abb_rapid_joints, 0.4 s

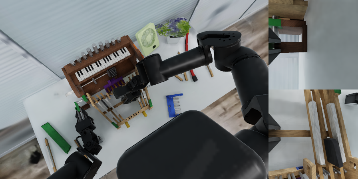R joints -66 -40 101 -105 -44 37 21, 356 -29 41, -2 50 -87, 100 0 -2, 14. L joints -45 54 -111 -105 -121 34 -62, 419 208 72, 94 -1 -35, 1 100 0, 12. Camera 163 28 848, 26 -16 -95, -52 -85 0
T_ROB_R: MoveAbsJ [-65.8,-39.8,101.3,-104.9,-43.7,37.1,21.4], vmax, fine, tool0;
T_ROB_R: g_MoveTo 14.2;
T_ROB_L: MoveAbsJ [-45.0,54.0,-110.7,-104.7,-121.2,33.9,-62.4], vmax, fine, tool0;
T_ROB_L: g_MoveTo 12.2;

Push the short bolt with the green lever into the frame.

T_ROB_R: g_MoveTo 0.0;
T_ROB_L: MoveAbsJ [-45.4,54.6,-110.6,-105.7,-121.0,33.4,-62.6], vmax, fine, tool0;
T_ROB_L: g_MoveTo 6.7;
